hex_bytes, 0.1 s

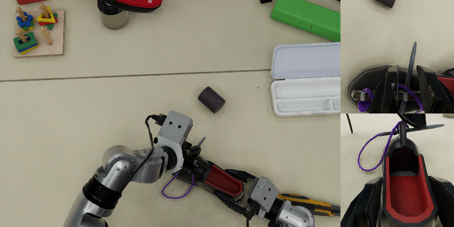R 115 895 186, -85 18 50, 51 0 86, 49. L 48 861 254, 54 73 41, 81 -34 -47, 20. Camera 930, 0 93 36, 100 0 0

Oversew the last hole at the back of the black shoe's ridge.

800800800800800800EB8800800800800800800BDD
